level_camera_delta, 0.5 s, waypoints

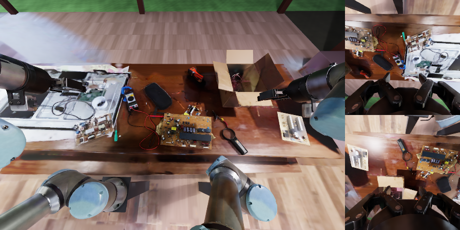R 401 402 295, -1 91 41, -100 1 -5, 88. L -387 350 302, 0 88 47, -100 1 -1, 88. Camera 775, -1 88 48, 100 1 0

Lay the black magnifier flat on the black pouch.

R515771428458451487500
